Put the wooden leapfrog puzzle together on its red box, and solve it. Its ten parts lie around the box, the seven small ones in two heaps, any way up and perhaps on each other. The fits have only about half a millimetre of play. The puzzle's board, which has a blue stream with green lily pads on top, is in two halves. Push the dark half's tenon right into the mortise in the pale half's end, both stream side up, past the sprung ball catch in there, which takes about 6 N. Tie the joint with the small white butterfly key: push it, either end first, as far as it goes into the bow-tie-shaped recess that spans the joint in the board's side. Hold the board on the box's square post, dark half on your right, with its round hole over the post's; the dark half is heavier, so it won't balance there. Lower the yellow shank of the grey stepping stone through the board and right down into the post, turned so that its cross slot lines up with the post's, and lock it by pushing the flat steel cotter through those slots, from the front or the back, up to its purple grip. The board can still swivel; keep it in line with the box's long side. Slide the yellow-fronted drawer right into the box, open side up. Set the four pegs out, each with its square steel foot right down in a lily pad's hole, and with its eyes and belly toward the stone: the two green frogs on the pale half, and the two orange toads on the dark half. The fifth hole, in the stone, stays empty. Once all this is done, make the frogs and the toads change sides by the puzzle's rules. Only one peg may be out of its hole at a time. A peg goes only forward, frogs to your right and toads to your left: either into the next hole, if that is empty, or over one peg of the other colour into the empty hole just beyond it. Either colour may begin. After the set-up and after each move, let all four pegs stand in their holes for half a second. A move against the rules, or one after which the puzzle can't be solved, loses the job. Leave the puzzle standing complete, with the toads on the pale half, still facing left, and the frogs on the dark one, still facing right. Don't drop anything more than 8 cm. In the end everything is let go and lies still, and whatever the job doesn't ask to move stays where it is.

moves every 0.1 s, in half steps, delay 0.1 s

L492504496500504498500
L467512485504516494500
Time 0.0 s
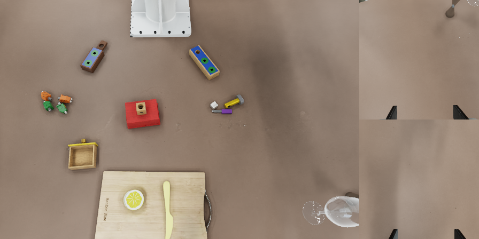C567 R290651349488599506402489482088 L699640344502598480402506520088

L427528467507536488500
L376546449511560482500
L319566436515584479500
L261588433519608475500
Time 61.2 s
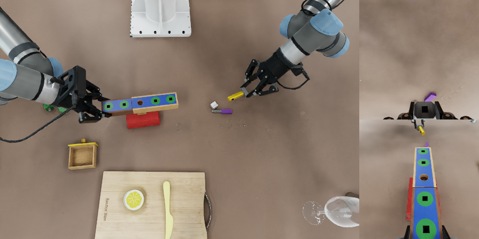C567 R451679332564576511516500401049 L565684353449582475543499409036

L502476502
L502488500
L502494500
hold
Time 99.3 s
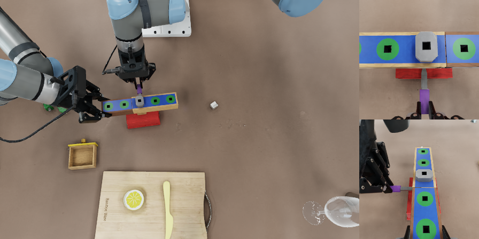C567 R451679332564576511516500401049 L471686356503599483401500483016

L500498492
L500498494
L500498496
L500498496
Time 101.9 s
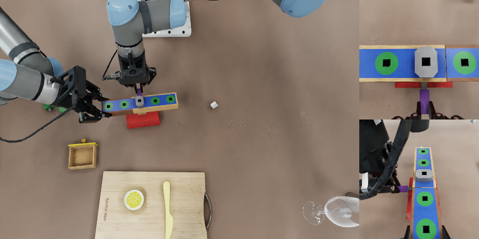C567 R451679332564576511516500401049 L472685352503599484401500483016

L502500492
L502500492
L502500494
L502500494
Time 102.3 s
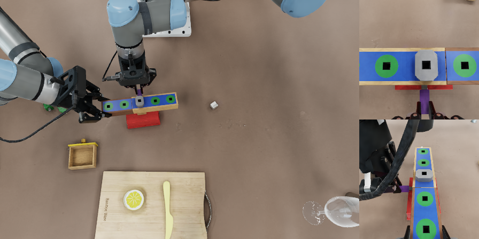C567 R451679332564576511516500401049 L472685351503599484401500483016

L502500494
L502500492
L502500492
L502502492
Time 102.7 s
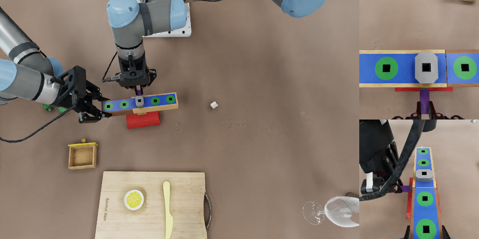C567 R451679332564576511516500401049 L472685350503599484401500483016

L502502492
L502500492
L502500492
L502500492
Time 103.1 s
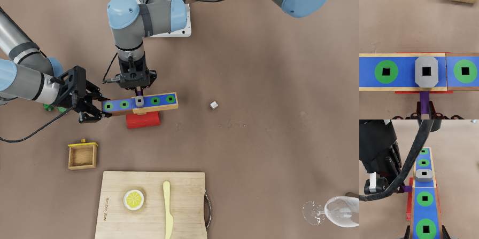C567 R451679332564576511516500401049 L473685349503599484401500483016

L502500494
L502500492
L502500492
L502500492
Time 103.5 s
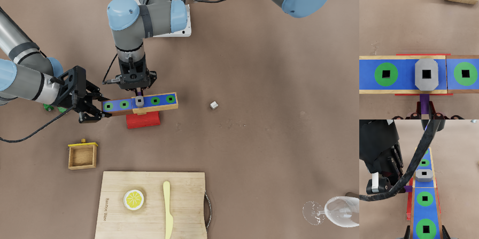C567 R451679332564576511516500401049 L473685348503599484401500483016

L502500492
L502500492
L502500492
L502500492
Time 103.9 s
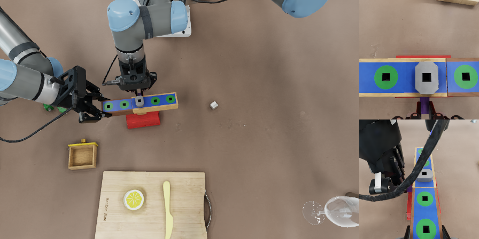C567 R451679332564576511516500401049 L473685348503599484401500483016

L502500492
L502500492
L502500492
L502500492
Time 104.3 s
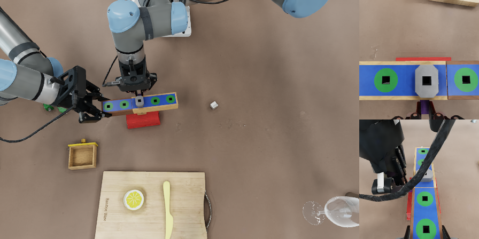C567 R451679332564576511516500401049 L473685347503599484401500483016

L502500492
L502500492
L502500492
L502500492
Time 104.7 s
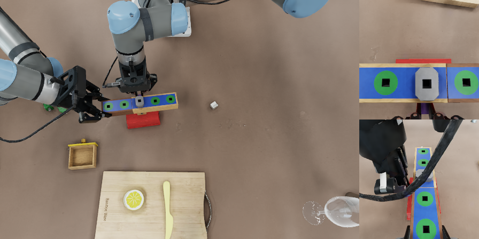C567 R451679332564576511516500401049 L473685346503599484401500483016

L502500494
L502500494
L500500500
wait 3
L500500500500500500518
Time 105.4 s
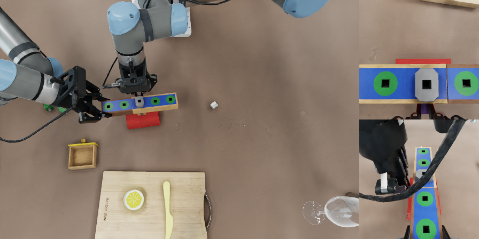C567 R451679332564576510516500401049 L473685345503599484401500484016

L500500500500500500518
L500500500500500500518
L500500500500500500518
L500500500500500500510
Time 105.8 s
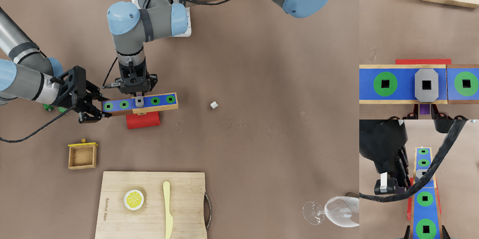C567 R451679332564576511516500401049 L473685345503599484401500484029

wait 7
L500466500
L500430500
L500396500
L500374500
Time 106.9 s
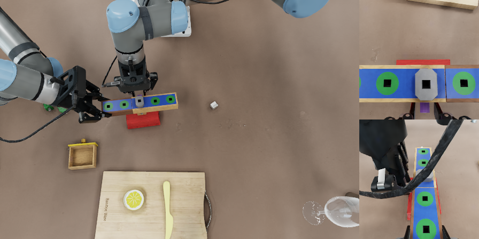C567 R451679332564576511516500401049 L473681345503599484401500484033

L500398500
L500428500
L500458500
L500478500
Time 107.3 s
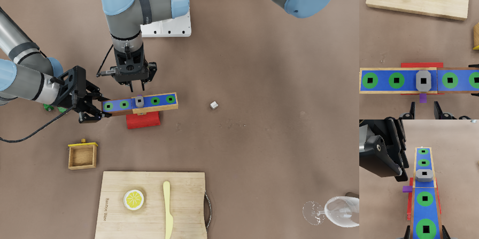C567 R451679332564576511516500401049 L473669345503599484401500484033

L500490500
hold
L500504500
L500508500
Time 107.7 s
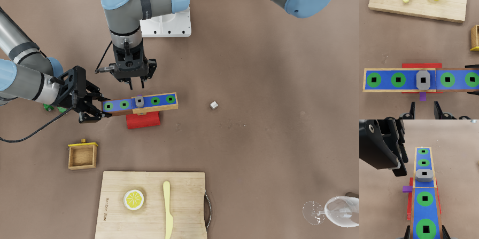C567 R451679332564576511516500401049 L473667345503599484401500484033

L500508500
L500508500
L502508500
L502506500
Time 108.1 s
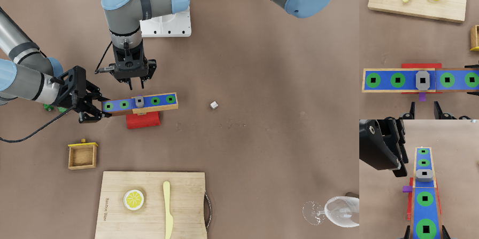C567 R451679332564576511516500401049 L473667345502599484401500484033

L502504502
hold
hold
hold
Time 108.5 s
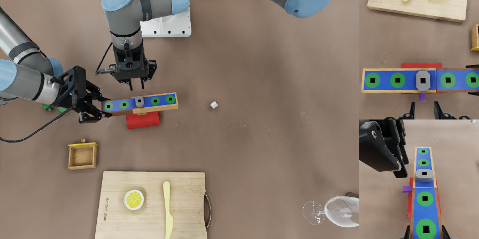C567 R451679332564576511516500401049 L473668345502599484401500484033

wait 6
L508500498500504500500
L528500497502512498500
L560502497504526496500
L596502496508542494500
L626500498510556492500
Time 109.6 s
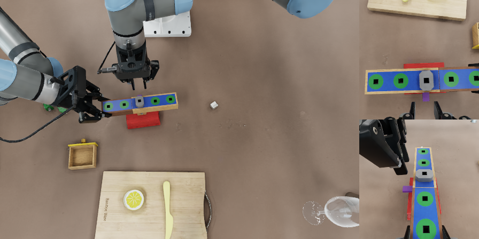C567 R451679332564576511516500401049 L477668346503599485400501490033

L648496503510566492500
L656492505512570493500
L652488509510568492500
L636486512510560494500
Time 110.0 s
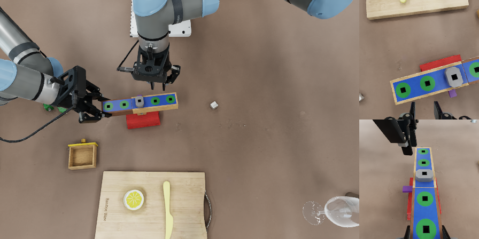C567 R451679332564576511516500401049 L492668346502599489401504514033

L606488511508546496500
L570490507506530498500
L542494504504518500500
L522496501502510500500
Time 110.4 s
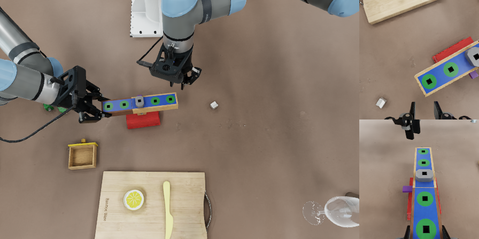C567 R451679332564576511516500401049 L506666347502600492406505534033

L512498501
L506500500
hold
hold
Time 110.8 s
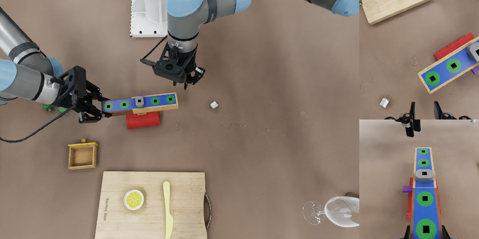C567 R451679332564576511516500401049 L508666347502600492407504537033

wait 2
L508506498500504500500
L532526497502514498500
L566552497504530498500
L604578499508548498500
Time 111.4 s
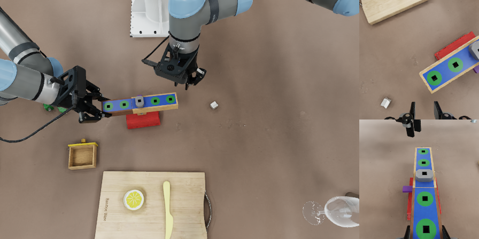C567 R451679332564576511516500401049 L509667347502600493408504540033

L638600500510564498500
L662610505510574498500
L670608509510574500500
L660594513510568500500
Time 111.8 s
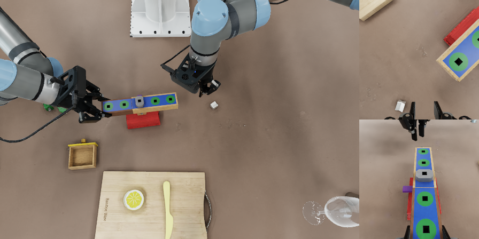C567 R451679332564576511516500401049 L524678347501600496420503560033

L628572514508554502500
L588548510506536500500
L552528506504522500500
L528516503502512500500
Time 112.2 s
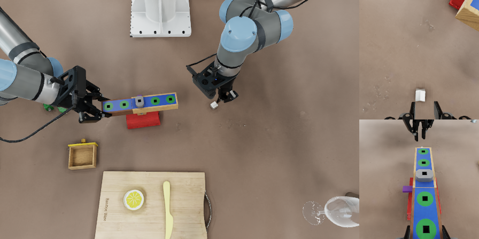C567 R451679332564576511516500401049 L540687348500600499437500578033

L512508503
L506504502
hold
hold
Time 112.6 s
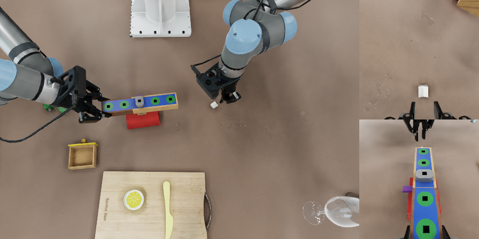C567 R451679332564576511516500401049 L542688349500600500440500580033

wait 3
L498510500
L498518500
L498526500
L498524500
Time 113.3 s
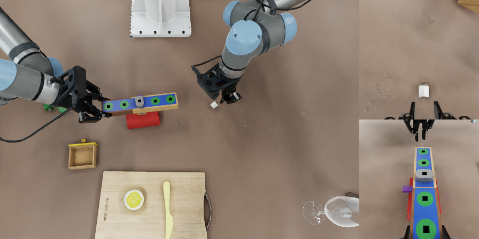C567 R451679332564576511516500401049 L543689349500600500440500580033

L498524500
L498522500
L498522500
L498522500
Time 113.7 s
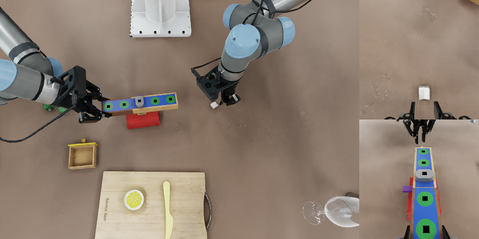C567 R451679332564576511516500401049 L543693349500600500440500580033

L496518500
L496516500
L496516500
L498514500
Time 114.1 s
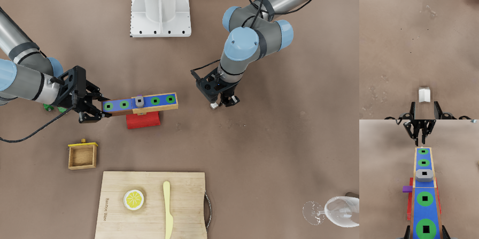C567 R451679332564576511516500401049 L543695349500600500440500580033

L498512500
L498510500
L498510500
L498510500
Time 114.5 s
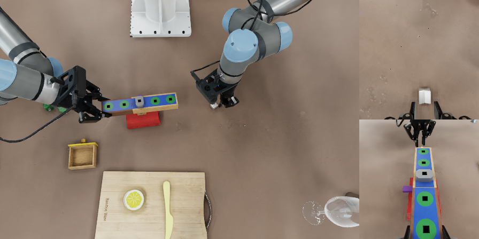C567 R451679332564576511516500401049 L543696349500600500440500580033

L496510500
L496510500
L496510500
L498510500
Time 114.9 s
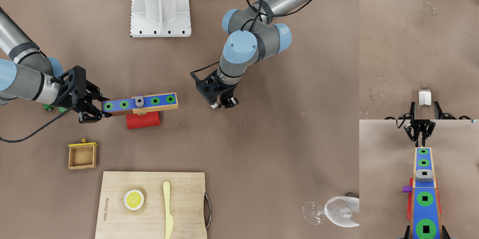C567 R451679332564576511516500401049 L543698349500600500440500580033

L498508500
L498508500
L498508500
L498508500
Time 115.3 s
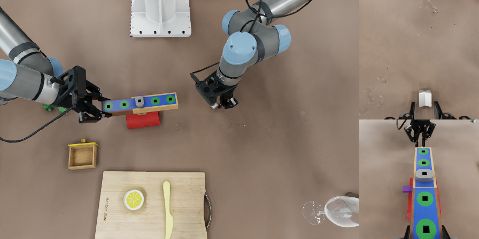C567 R451679332564576511516500401049 L543699349500600500440500580033

L496508500
L496508500
L496508500
L498506500
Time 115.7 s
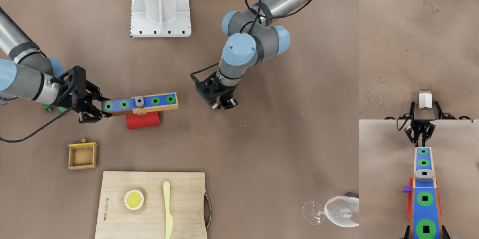C567 R451679332564576511516500401049 L543699349500600500440500580033

L498504500
L498504500
hold
hold
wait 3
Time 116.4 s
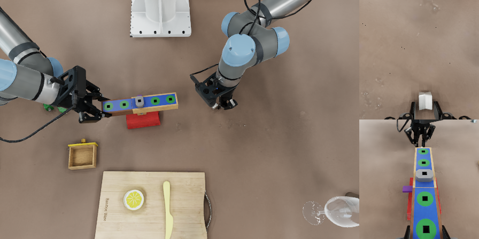C567 R451679332564576511516500401049 L543700349500600500440500580033

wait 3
L500498500500498500467
L500498500500498500467
L500498500500498500467
hold
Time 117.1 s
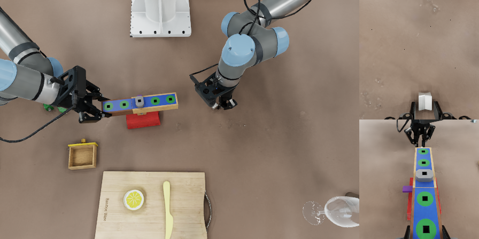C567 R451679332564576511516500401049 L543700349500600500440500580027

L500500500500500500480
L500500500500500500481
L500500500500500500481
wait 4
L500460500
L500420500
L502382500
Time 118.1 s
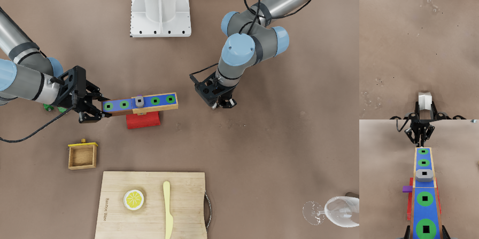C567 R451679332564576511516500401049 L542698349500600500439500580020

L504358500
L504386500
L504420500
L504454500
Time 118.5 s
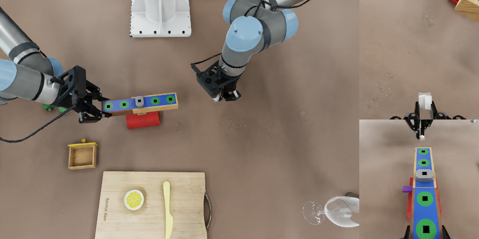C567 R451679332564576511516500401049 L542683349500600500439500580020

L502478500
L502490500
L502496500
hold
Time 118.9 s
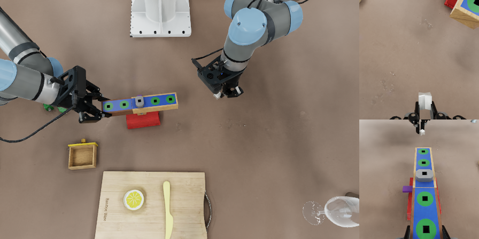C567 R451679332564576511516500401049 L542680349500600500439500580020

hold
hold
hold
hold
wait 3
